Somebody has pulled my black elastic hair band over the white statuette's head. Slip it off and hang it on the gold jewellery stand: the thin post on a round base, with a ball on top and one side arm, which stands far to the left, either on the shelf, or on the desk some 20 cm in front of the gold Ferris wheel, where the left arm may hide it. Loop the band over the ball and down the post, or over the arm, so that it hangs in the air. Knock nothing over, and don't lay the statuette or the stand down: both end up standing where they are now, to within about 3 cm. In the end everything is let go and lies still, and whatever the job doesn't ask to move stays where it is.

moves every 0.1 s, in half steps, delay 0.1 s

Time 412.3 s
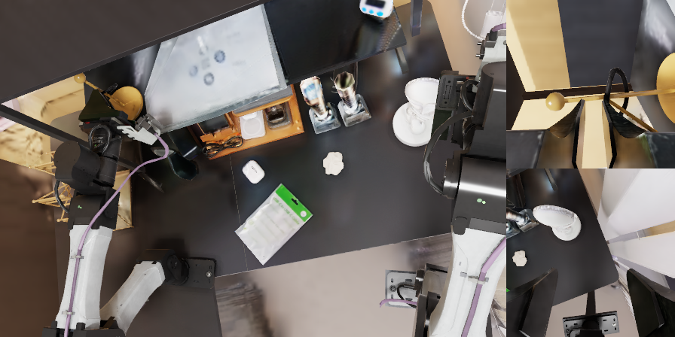C567 R535674313514569571598501480076 L357682345503510599498599490018

L502478444
L500482444
L501490456
L502494468
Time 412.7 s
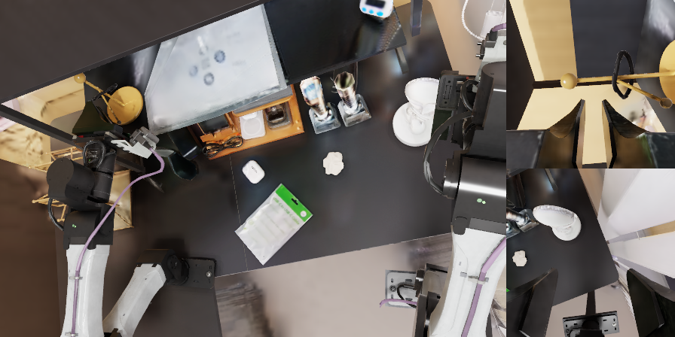C567 R535674313514569571598501480076 L357678337503508600498600492018

L501496482
L501496490
L502492494
L502488496
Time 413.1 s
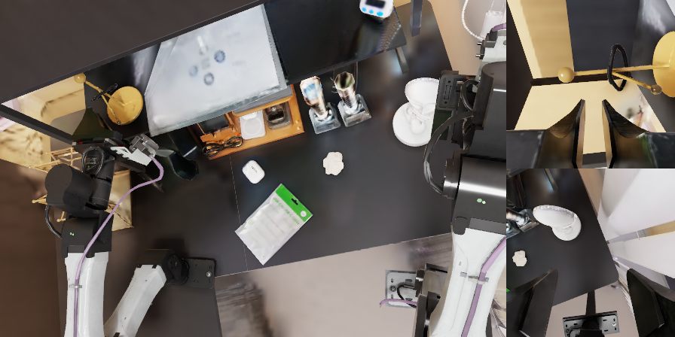C567 R535674313514569571598501480076 L357679334503511599498599489018

L502486496
L502486496
L502486496
L500492496
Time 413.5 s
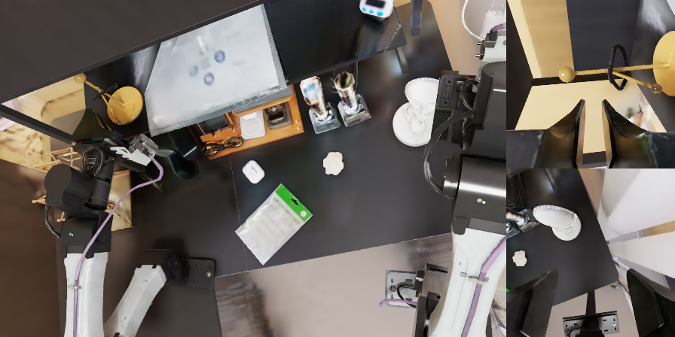C567 R535674313514569571598501480076 L357678334503510599498599490018

L502496498
hold
hold
hold
hold
